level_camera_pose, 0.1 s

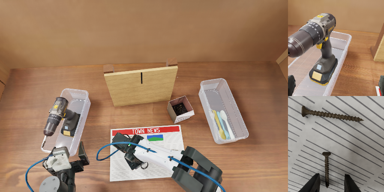R -28 916 159, 3 100 -1, 83 -2 56, 27. L -288 724 171, -20 24 95, 98 -2 21, 95. Camera 933, -1 88 47, 100 1 0
R493729290503600499583498556027 L428681293480524595598498521095

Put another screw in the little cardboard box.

R493734290501600499584500555000
